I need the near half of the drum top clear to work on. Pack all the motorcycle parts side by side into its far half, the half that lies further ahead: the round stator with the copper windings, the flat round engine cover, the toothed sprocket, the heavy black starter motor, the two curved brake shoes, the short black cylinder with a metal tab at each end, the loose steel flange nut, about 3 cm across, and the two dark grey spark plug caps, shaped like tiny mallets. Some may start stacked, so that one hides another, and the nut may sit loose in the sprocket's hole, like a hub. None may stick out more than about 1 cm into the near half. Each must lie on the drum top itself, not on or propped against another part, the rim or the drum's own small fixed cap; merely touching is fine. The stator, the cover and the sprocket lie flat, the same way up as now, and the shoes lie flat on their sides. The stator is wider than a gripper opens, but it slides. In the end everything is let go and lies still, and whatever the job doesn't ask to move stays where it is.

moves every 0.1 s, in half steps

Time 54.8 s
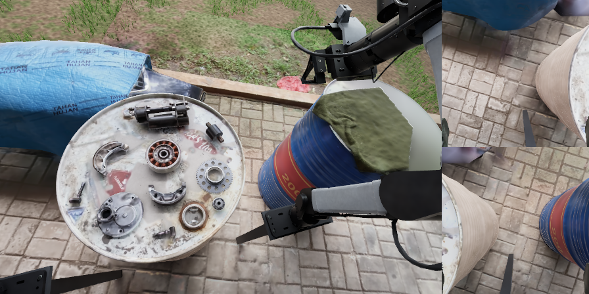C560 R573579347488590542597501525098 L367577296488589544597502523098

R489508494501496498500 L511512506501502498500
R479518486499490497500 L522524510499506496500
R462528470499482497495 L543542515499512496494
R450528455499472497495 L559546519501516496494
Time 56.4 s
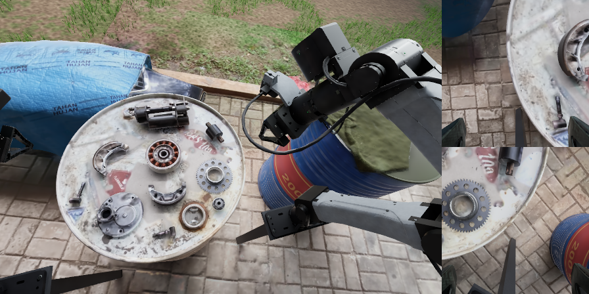C560 R543597319473594522566501575081 L402607306506592540599500485073

R452532449499474497500 L550546526500510500500
R452530451501474498491 L545544522500510500500
R449530452501474498491 L543540522502510501500
R453530454501476498495 L540538519502508501500
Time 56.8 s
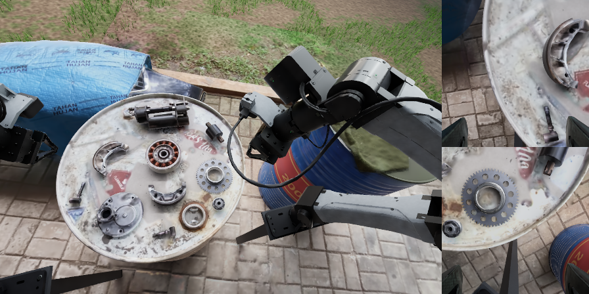C560 R534602310471594516551501586072 L410614309509592539597500477071

R451532453501474496500 L539538516500508500493
R447534451499474496500 L536536517500508500493
R448534454499474496500 L533534516500506500500
R448536454499474496491 L531532513498506499500
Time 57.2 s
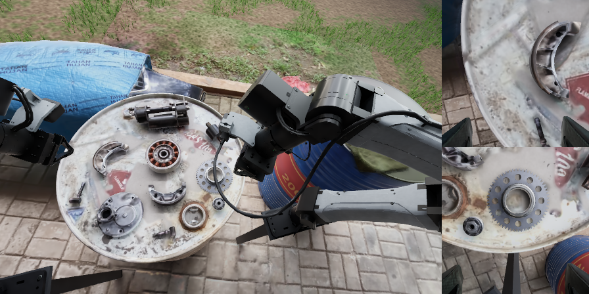C560 R526607302470595510535501594070 L416619311511592538596500472065

R447536451501474496491 L530530511498506499500
R449536452501474496500 L526528509
R447538451501472496500 L525526507498504499495
R445538451501472496500 L524526504498504499495
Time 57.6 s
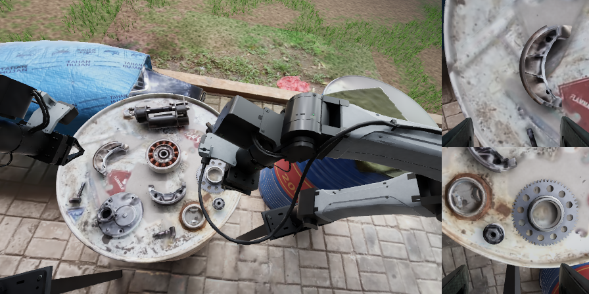C560 R517612293471596505519501598064 L420623313513592538595500468061

R447534453501472496500 L520524505497504501500
R445536451501470496491 L516524502
R446536449501468496491 L515522501497502501500
R446530449501468496495 L513520500497502501500
